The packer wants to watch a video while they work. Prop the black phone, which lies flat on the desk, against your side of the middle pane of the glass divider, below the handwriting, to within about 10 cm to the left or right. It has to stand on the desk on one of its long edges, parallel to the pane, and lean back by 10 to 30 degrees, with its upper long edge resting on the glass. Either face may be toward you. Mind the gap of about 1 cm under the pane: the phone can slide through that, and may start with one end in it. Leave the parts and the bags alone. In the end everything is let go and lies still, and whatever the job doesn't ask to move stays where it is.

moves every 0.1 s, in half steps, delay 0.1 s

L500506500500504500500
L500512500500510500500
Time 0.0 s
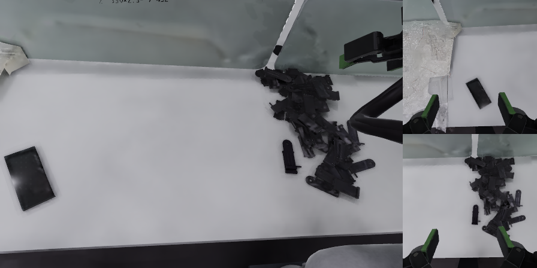C557 R584587349494588547599502510091e585545199 L406584334493585551600503508091e437545185

L502528501499524502500
L503542502499536502500
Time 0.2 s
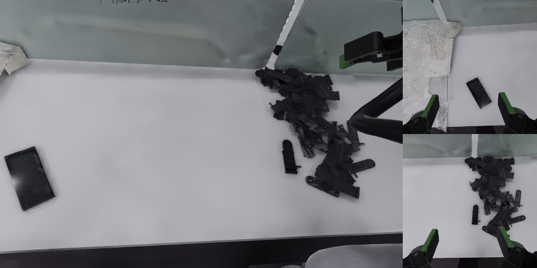C557 R584587349494588547599502510091e585545199 L406584334494586551600503508091e437545185

L508564506500556500500
L512582508502570501500
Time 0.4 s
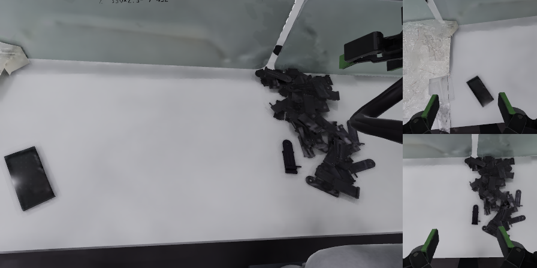C557 R584587349494588547599502510091e585545199 L405588333498586550600504498091e434545184

L512602511501586503500
L514616512499596504500
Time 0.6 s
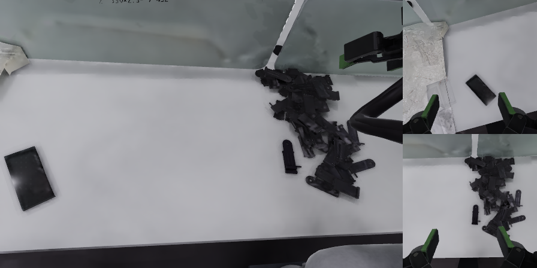C557 R584587349494588547599502510091e585545199 L406594333507586550598504480091e428545184

L514624512499602504500
L513626513498606506500
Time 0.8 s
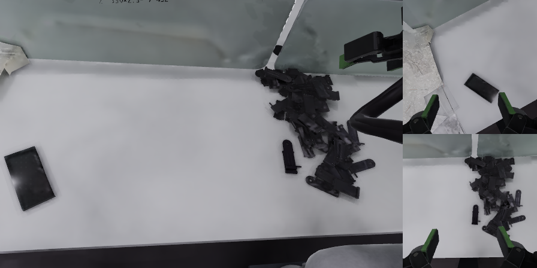C557 R584587349494588547599502510091e585545199 L407603333518587547590504457091e420545185

L508628513498608506500
L504628515499608509500
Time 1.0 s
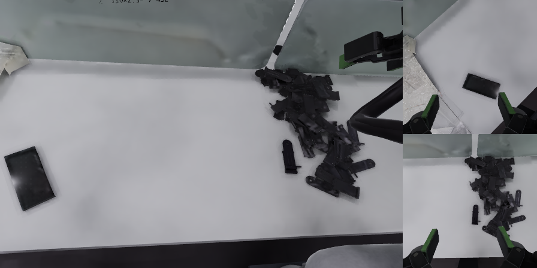C557 R584587349494588547599502510091e585545199 L409612332530587540576504435091e410543189

L496626517499606509500
L492626516498606511500
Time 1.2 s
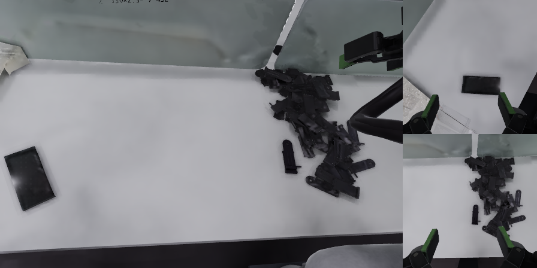C557 R584587349494588547599502510091e585545199 L410622332539586532556505417091e401540196

L488628514495608511500
L485630512494608513500
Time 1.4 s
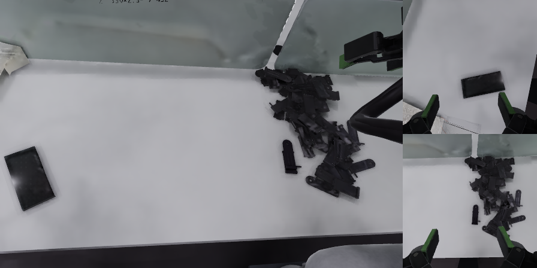C557 R584587349494588547599502510091e585545199 L412631332545586522532507406091e393538205

L483632508493610514500
L479632506492610516500
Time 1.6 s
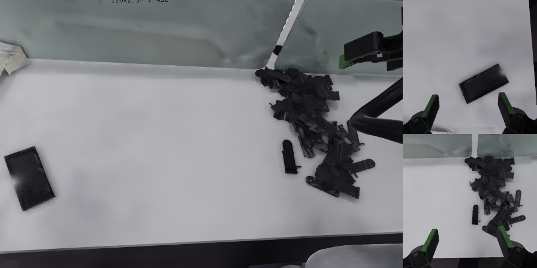C557 R584587349494588547599502510091e585545199 L413640333549587510506508400091e386535218

L478630504493610517500
L475626505493610517500
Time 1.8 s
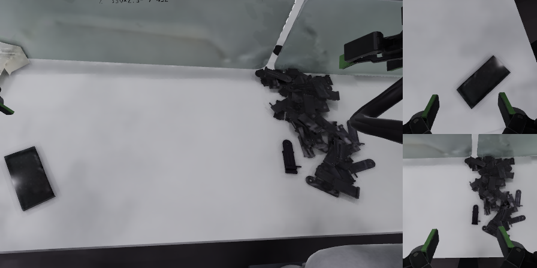C557 R584587349494588547599502510091e585545199 L413651333548588496479507402091e382533232

L472614506494604516500
L474602507494596513500
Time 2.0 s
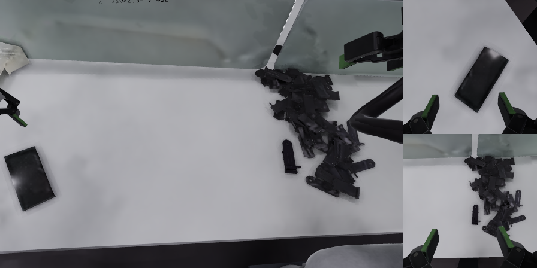C557 R584587349494588547599502510091e585545199 L413661333542589484454506411091e380533246

L475584505496580509500
L478570504496568507500
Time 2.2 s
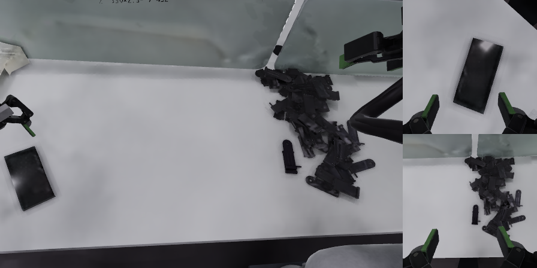C557 R584587349494588547599502510091e585545199 L413669333534590474434503425091e379535257

L483550503496550502500
L488536504496536499500
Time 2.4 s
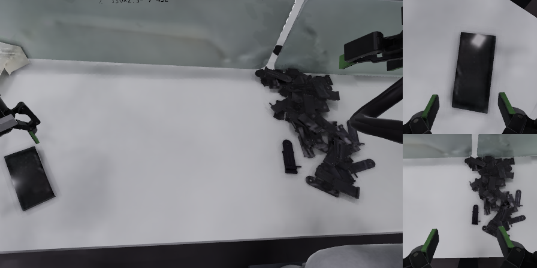C557 R584587349494588547599502510091e585545199 L412674333527591469423501436091e378537263

L489520505497522498500
L488510504497514498500
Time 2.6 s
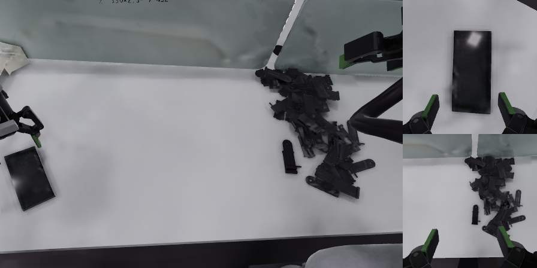C557 R584587349494588547599502510091e585545199 L412676333525591466418501442091e377538266

L488504504497508501500
L489502502497506501500
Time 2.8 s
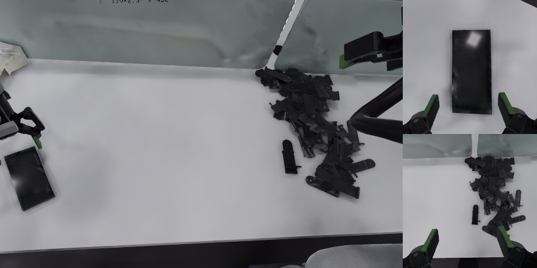C557 R584587349494588547599502510091e585545199 L412677333525591466417501444091e376539266

L489502502497506501500
L491502503497506501500
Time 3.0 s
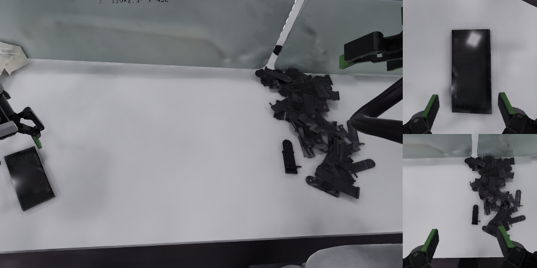C557 R584587349494588547599502510091e585545199 L411677333524591466417501444091e376540267

L492502504
L498502503
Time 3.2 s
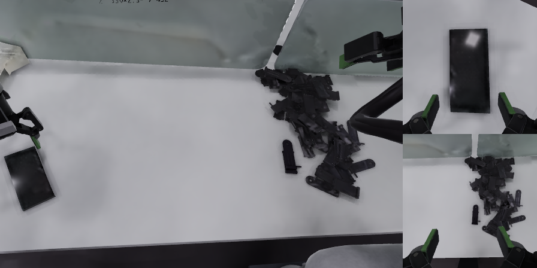C557 R584587349494588547599502510091e585545199 L410677333524591465416501445091e376540267

hold
hold
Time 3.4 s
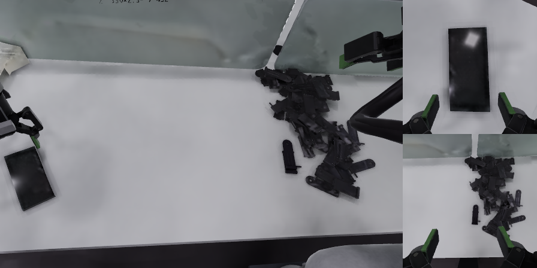C557 R584587349494588547599502510091e585545199 L410677333523590464416501446091e376540267

hold
hold
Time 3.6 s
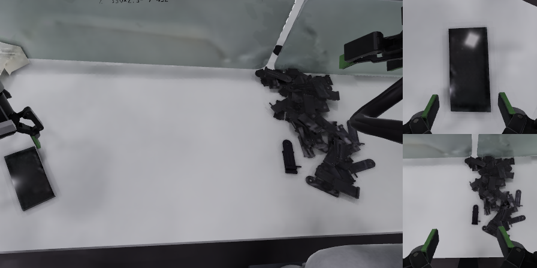C557 R584587349494588547599502510091e585545199 L410677333524590464416501446091e375541267

hold
L499504497
L501508496
L505520489
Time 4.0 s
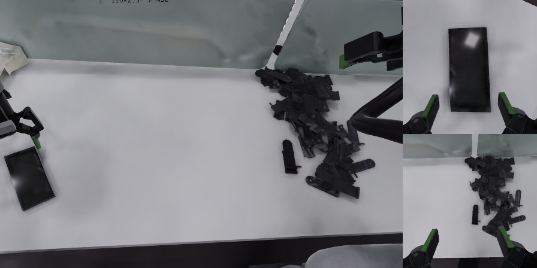C557 R584587349494588547599502510091e585545199 L410677333524590464416501446091e375541268

L511532483
L516540479
